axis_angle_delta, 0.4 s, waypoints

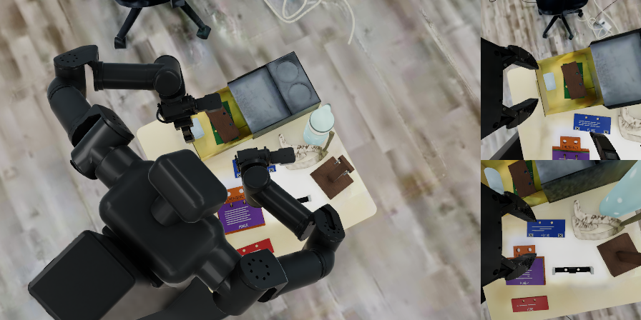R 282 -2 70, 1 0 -100, -59 -81 0, 82. L 246 251 107, 4 -3 -100, -54 -84 0, 77. Camera 9 -213 1981, 14 14 -98, 69 -72 0

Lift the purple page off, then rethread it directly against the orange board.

right position: -8.5 -4.6 0.8; rotation: -0.03 0.20 0.98 2.1; gripper: 10.5
left position: 0.0 0.0 0.0; gripper: 7.8
